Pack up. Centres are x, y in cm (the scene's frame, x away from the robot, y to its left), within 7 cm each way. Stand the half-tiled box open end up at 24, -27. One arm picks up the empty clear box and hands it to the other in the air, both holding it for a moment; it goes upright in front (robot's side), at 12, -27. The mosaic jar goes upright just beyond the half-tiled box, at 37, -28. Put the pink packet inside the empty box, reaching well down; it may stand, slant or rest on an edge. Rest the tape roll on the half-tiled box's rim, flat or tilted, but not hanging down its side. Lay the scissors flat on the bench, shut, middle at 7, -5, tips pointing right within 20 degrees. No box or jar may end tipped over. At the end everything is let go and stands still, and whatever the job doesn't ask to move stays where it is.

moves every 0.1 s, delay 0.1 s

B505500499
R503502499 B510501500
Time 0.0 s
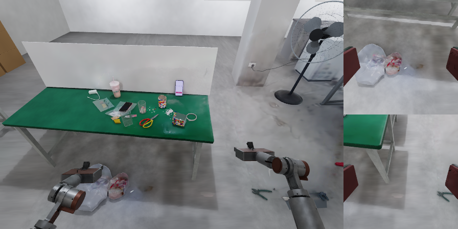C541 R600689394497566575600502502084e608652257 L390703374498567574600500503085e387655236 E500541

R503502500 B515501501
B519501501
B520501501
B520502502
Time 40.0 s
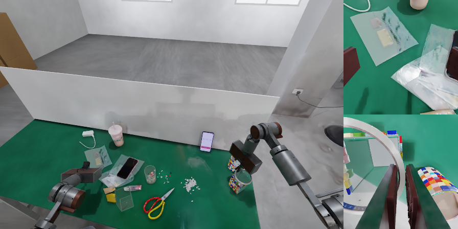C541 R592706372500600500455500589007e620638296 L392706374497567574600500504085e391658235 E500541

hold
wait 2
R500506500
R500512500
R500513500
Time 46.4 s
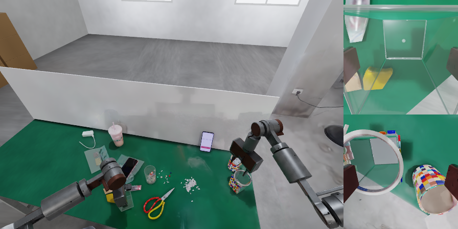C541 R591703372500600500455500589083e620637297 L438722340500600500538500408079e382647280 E500541

L500501500500500500460
L500500500500500500460
L501500500500500500460
L500495500
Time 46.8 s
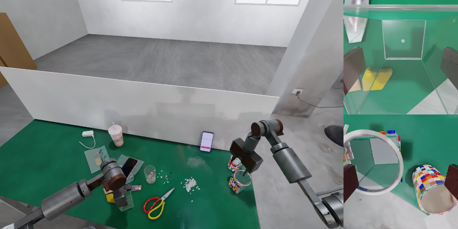C541 R591703372500600500455500589083e620637297 L439722340500600500539500408073e382647280 E500541

L500488500
L500486500
L500487500e502501499
L500486500e503501499
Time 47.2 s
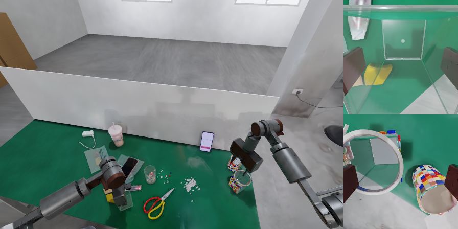C541 R591703372500600500455500589083e620637297 L438718339500600500539500408073e382647280 E500541

L501486500
L501486500
L501487500
L500487500
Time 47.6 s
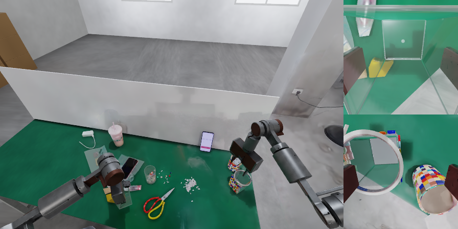C541 R591703372500600500455500589083e620637297 L438711339500600500539500408073e382646281 E500541

L500486500
L500492500
hold
hold
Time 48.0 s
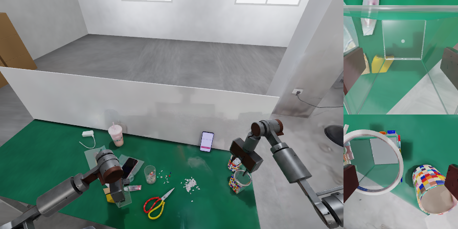C541 R591703372500600500455500589083e620637297 L438708339500600500539500408073e383646281 E500541

hold
L511503498500502497490e504503496
L540510490500507490490e516510487
L574516481500513481490e531517476
L600515474501516474490e543521466
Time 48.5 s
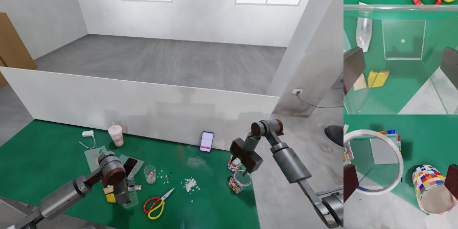C541 R591703372500600500455500589083e620637297 L450710337511599501531497405073e388649278 E500541

L611508471503515470490e550520460
L609499471505513470490e551516457
L596491476506509474490e547510461
L572488484506505480490e537505470
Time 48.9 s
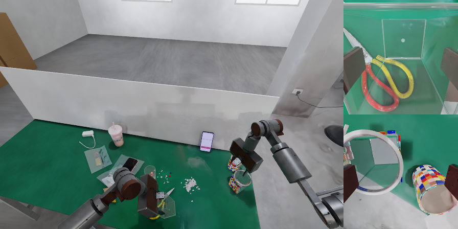C541 R591703372500600500455500589083e620637297 L495711327550587501507497400073e406656263 E500541

L543491491504503488490e523502481
L516496496501501495490e510501492
L502499500
L500501500
